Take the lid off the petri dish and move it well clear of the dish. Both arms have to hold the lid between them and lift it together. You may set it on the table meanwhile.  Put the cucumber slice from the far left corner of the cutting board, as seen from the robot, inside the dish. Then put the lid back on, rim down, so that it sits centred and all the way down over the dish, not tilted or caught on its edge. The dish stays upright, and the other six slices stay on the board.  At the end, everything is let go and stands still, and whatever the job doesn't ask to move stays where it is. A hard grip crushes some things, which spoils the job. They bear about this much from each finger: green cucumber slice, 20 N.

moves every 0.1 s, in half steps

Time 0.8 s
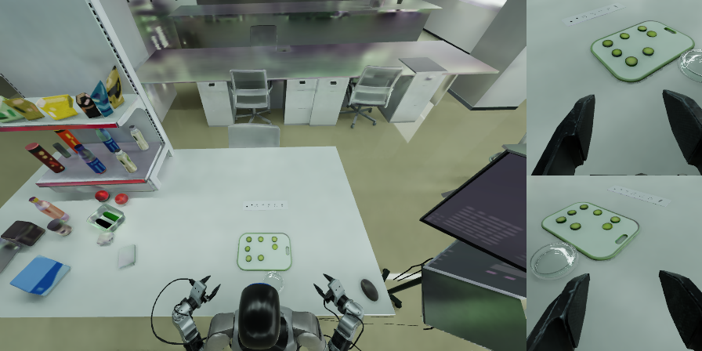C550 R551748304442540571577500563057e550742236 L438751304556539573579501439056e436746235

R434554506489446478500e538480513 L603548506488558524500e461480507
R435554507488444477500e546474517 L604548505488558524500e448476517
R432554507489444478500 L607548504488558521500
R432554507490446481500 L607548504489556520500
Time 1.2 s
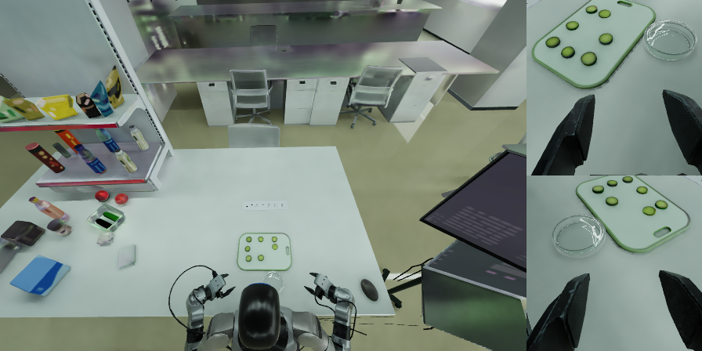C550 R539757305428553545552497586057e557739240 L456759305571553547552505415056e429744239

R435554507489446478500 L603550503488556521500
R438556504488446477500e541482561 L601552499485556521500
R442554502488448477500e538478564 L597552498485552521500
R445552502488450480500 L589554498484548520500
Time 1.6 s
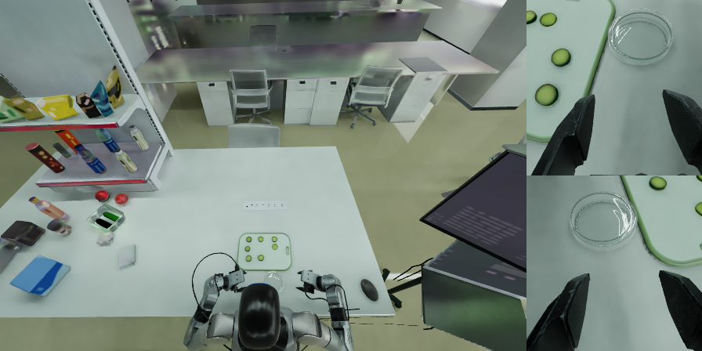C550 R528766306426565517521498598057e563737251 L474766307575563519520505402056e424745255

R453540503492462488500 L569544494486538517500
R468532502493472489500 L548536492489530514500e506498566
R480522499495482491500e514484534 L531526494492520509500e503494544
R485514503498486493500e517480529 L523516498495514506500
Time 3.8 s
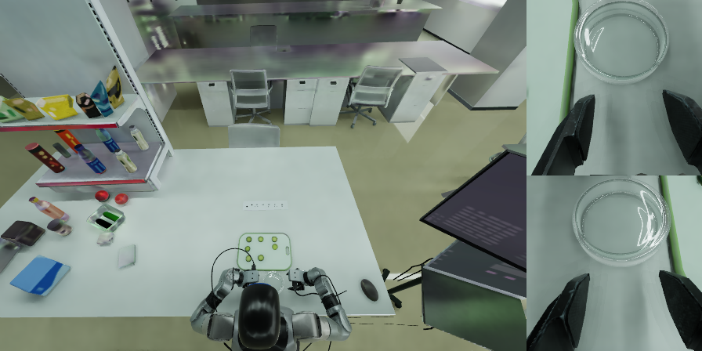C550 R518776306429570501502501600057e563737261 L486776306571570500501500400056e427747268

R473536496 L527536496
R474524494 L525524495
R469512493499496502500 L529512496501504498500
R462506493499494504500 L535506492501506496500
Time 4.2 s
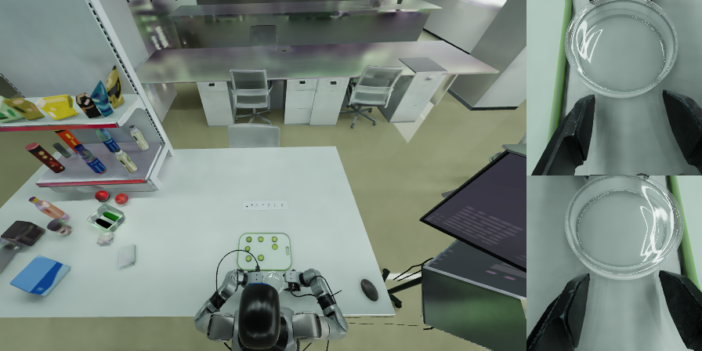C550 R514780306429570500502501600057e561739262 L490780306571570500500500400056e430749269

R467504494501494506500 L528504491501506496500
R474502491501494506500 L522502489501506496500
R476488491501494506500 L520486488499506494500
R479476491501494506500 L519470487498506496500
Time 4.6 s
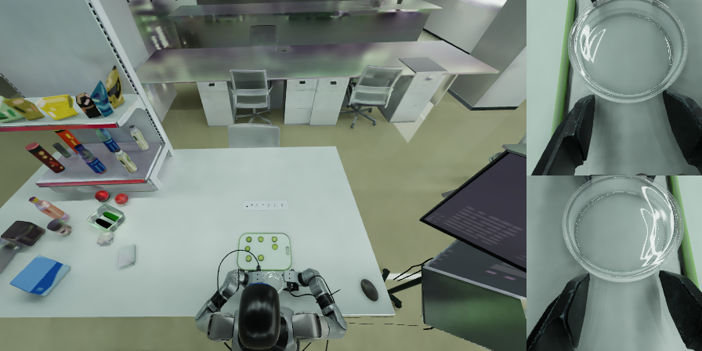C550 R513780306430571500501501600057e561740262 L490780307570571502502501400056e431749270

R479458491501494506500 L519452487498508496500
R479444494501496508500 L517442488501508493500
R479440494501496508500 L516440490501508493500
R481442492499494507500 L516442487501508493500
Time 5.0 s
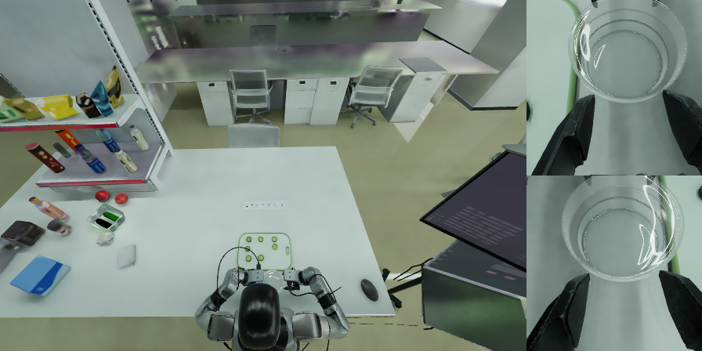C550 R514773306430571500502501600057e562738262 L490773307570571501501501400056e430748272

R481460492499494507500e511488509 L516460490499506494500
R481478492499494507500e506492505 L514476489499506494500
R481490492501494508500 L514488489499508494500
R479492494501494508500 L513492490499508494500
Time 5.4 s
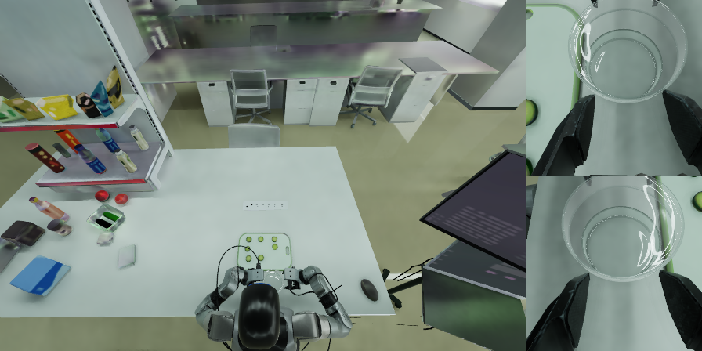C550 R514770306430571500501502600057e564736263 L490770307570571501502500400056e430747274

R479492494502494507500 L515492491501508493500
R479492494502494507500 L516492490501508493500
R479492494502494507500 L516492490501508493500
R481492492501494508500 L516492490499506494500
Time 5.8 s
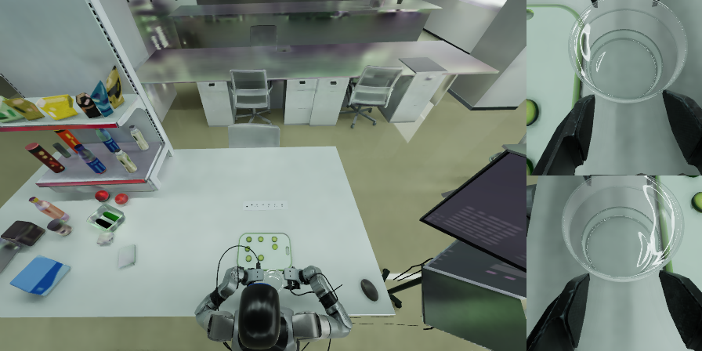C550 R514769306430572500502501600057e564736263 L490770307570571501501500400056e430747274

R481494492501494508500 L516492490499506494500
R481494492501494508500 L516492490499508494500
R481494492501494508500 L516492490499508494500
R481494492502494507500 L516492490501508493500
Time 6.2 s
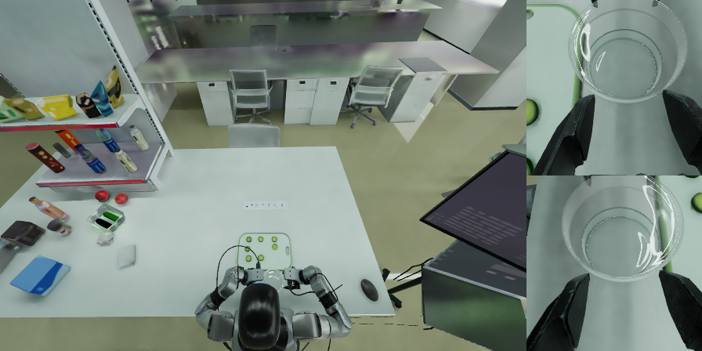C550 R513769306430571500501501600057e564736263 L490770307570571501502500400056e430747274

R481494492499494507500 L516492490501508493500
R467492494499494507500 L503492490501508493500
R454492493499494507500 L488490490499508494500
R427490492502494507500 L462488490499508494500
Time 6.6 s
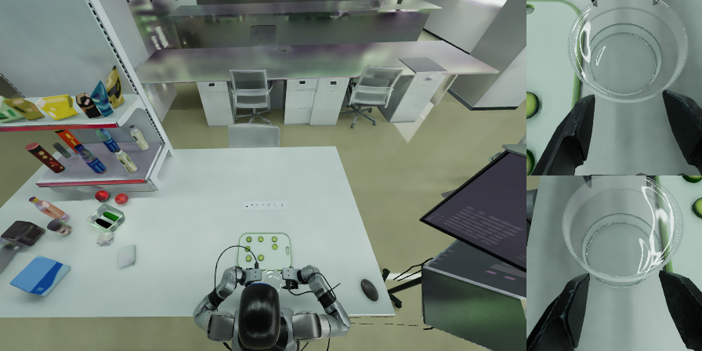C550 R510769306430571499501502600057e563737265 L487770307570571501502500400056e428746272

R407488491503494505500 L444486490501508493500
R392488490503494505500 L428486490501508493500
R387488491502496504500 L423484494502508491500
R385492489502496504500 L420482494500508490500e456456462
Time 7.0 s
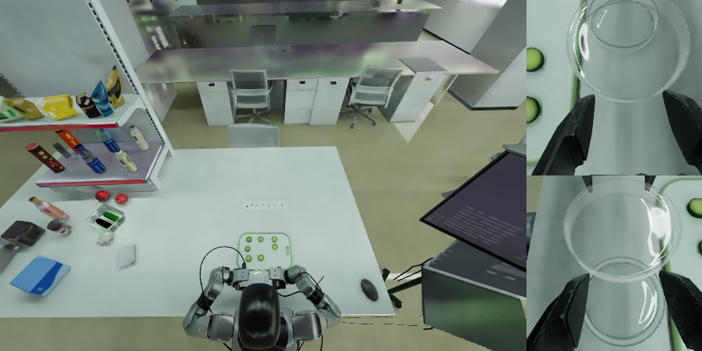C550 R494768306429571499501502600057e556741273 L471770306569573501503500400056e421741264

R385492489502496504500 L419484496502508488500e460452467
R389502490503494503500 L424490495502508488500
R395508492503494503500 L430498497503506487500
R417530492503494503500 L453518498504506488500
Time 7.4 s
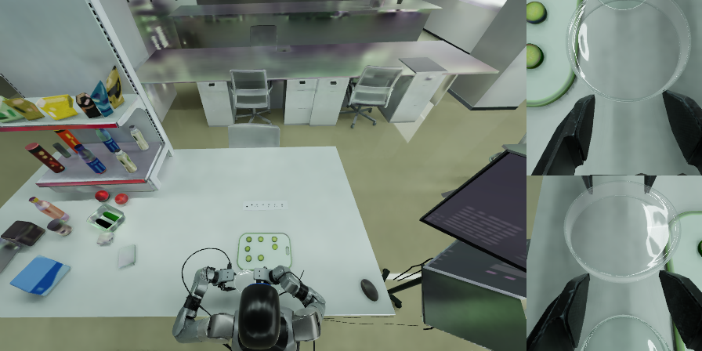C550 R478769306429571499501503600057e544745280 L455772306569573501503498400056e416735260

R435544491505494504500 L473536499504508488500e499496502
R455546492506494505500 L497544497503508490500e501500508
R464538491505492509500 L505546494499506492500
R472524490505492509500 L513534493500504490500
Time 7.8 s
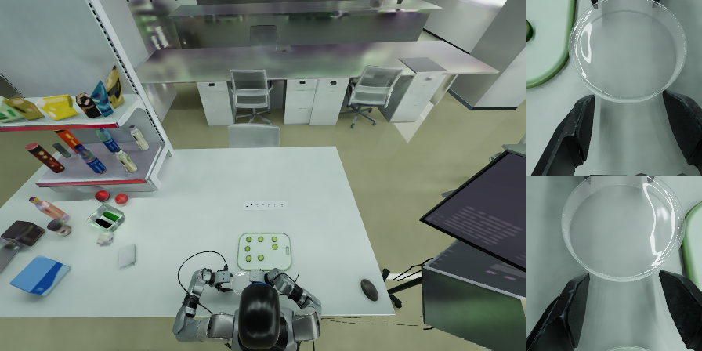C550 R475779306431572499502503600057e541747278 L452779306570571500501500400056e416735261

R471510492505492509500 L513524493501504493500
R471496492507492508500 L512512494502504494500
R472492490507492508500 L515504494499506494500e498496506
R473490489505492507500 L516500493499506494500e497496503
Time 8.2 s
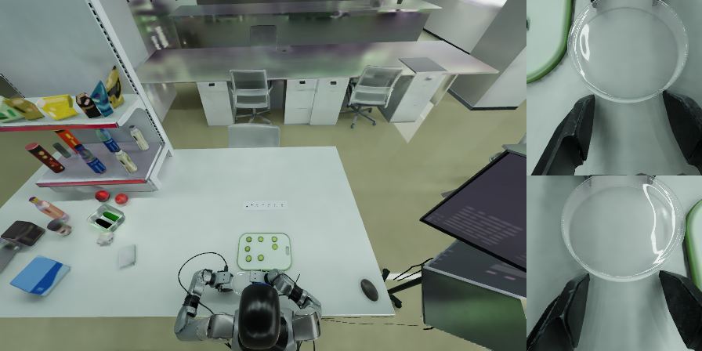C550 R475781307430571500502502600057e541748278 L451782307570572501501501400056e417736261

R473488489504492508500 L516500490498504493500
R474488487502492507500 L516498493499502492500
R474488487502492507500 L516498490499502492500
R474488487502494507500 L516498490499504492500
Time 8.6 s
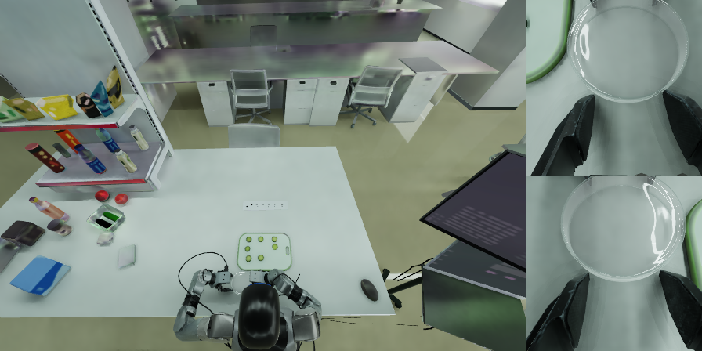C550 R475781307430571500501502600057e541748278 L451782307570572501501501400056e416736261

R474488487504494508500 L516498490499504492500
R474488487504492508500 L516498490496504492500
R474486487504492508500 L516498490496504492500
R474486487502492507500 L516498490496504492500
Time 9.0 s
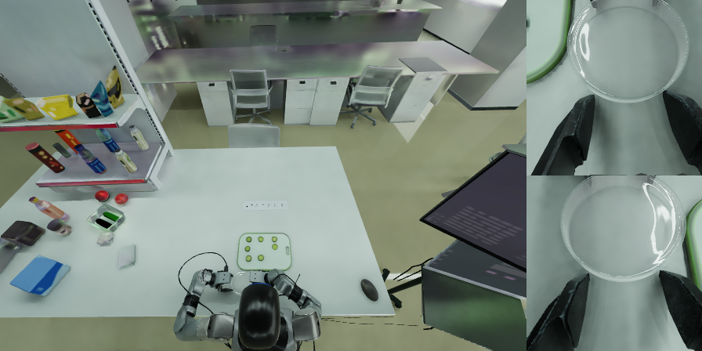C550 R474781307430571500501502600057e541748278 L451782307570572501500501400056e416736261

R474486487502492507500 L516498490499504492500
R474486487502492507500 L516498490499504492500
R491494495502496504500 L505500497498502496500
R509500502500500500500 L493502502500500500500
R516498503 L483500502
R520496501 L473496501
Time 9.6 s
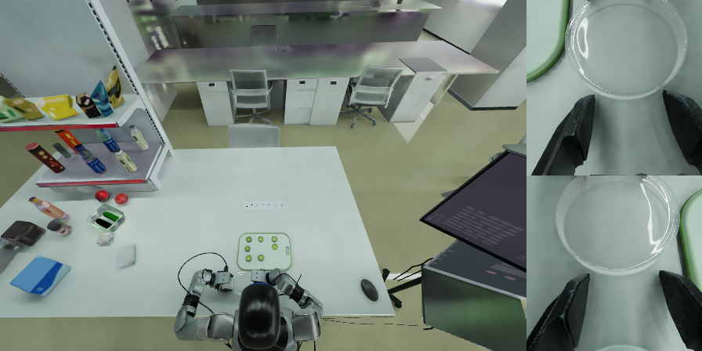C550 R477782308430572501503501600057e542747277 L451782307570571500499501400056e416735262

R513468493 L473472501e482468503
R505442491 L476446504498498499500e476452501
R530434491 L490430522497486497500
R558440493 L507426542495472493500
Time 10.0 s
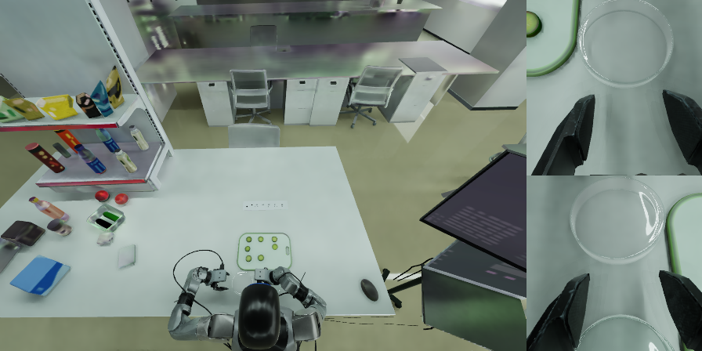C550 R483774307430572501502502600057e547745277 L447774308569572501502500400056e413730263

R588462494 L522446577497452497500
R596478493 L535468600497440500500
R603488496 L544490608495432503500
R602488501505496504500 L542504601491432505500
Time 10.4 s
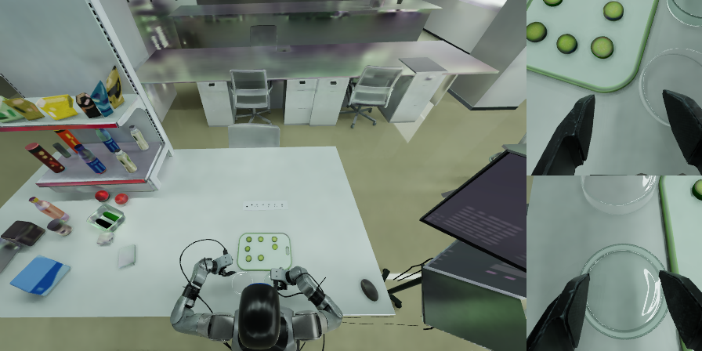C550 R502771306431572500503503600057e559739269 L455768326565571525535501406056e415730270

R606490503505496504500 L539508598491432505500
R608492503505496504500 L536508599489432507500
R600494504 L533508599489432507500
R593494503 L530510599489432507500
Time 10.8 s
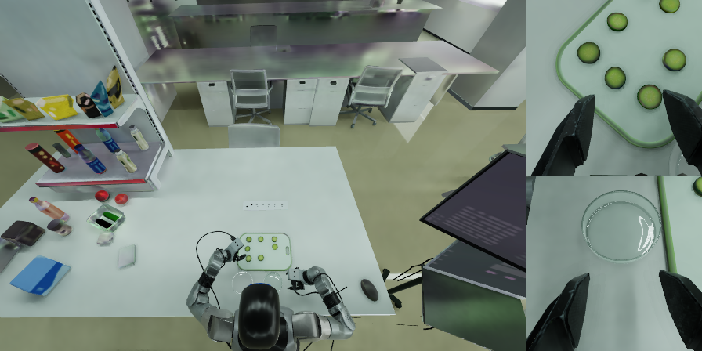C550 R520771306430572500502502600057e566733262 L464767345551573546568499426056e425736284

R569494504 L523512593491434508500
R550496502 L519510590492438509500
R524498502 L505516573494450511500
R513500497e512480502 L498526553495462509500
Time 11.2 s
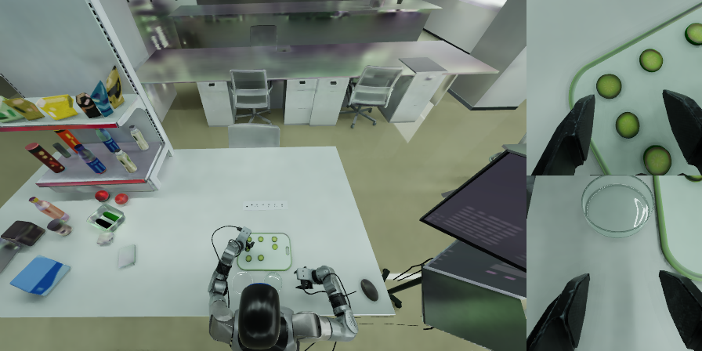C550 R528770307429571501501500600057e567731260 L470770358532577555587498452056e441739295

R504502498e510482503 L489520530499478507500
R499504494 L493504518502492504500
R494504498 L494490513505498504500
L500490510
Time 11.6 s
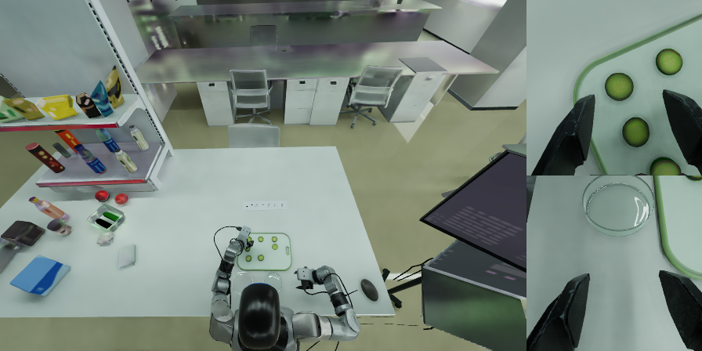C550 R528770306429571500501501600057e568729261 L469773360527579556591499458056e444739296

L501488508
L502488510
L502492507
L502496504
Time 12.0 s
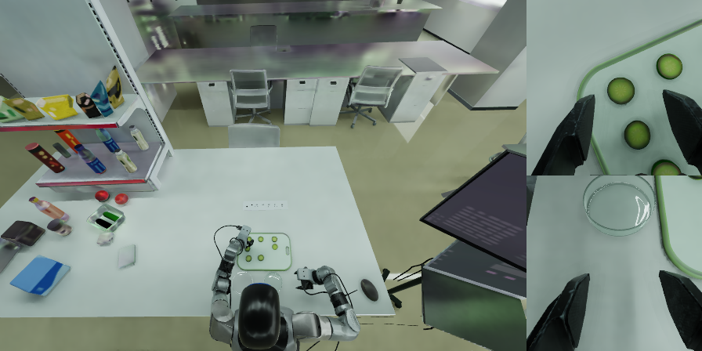C550 R528771306429571500501501600057e568729261 L469771361527578557591500458056e445739297

hold
hold
hold
L501516506500500500494
L501532508500500500494
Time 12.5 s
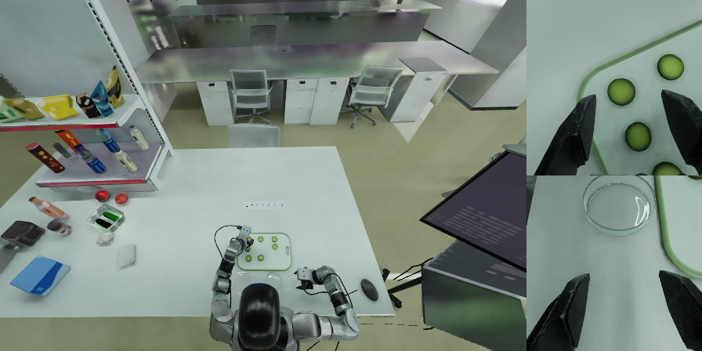C550 R528771306429571500501501600057e568729261 L469772362526578557591501458053e445739297

L500544510
L498550512
L498544506
L499536502
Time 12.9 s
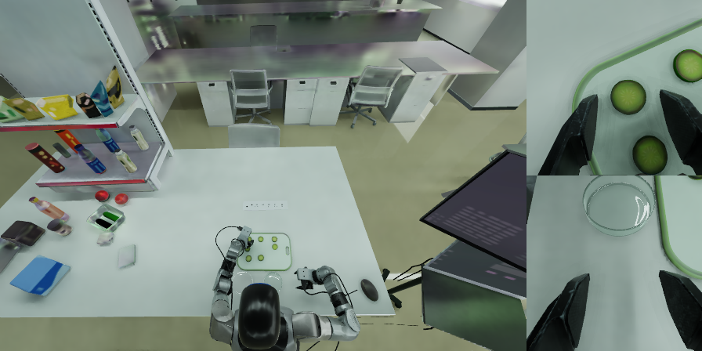C550 R528771306429571500501501600057e568729261 L469780364526578558591501458051e446740296

L500518500
L501510498
L501506496
L501504496
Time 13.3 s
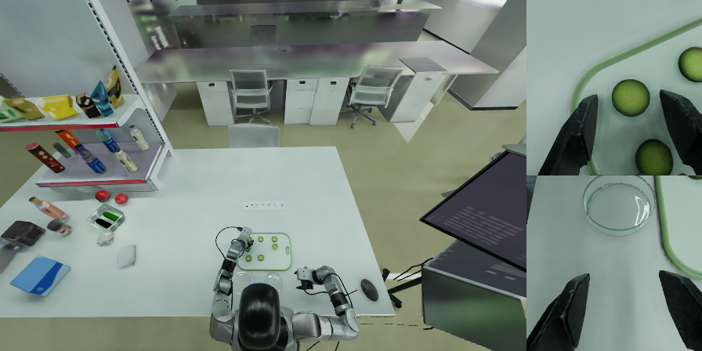C550 R528771306429571500501501600057e568729261 L469781364526578558591501458051e446740296

L501504496
L501504496
L500504497
L500504497
L500504497
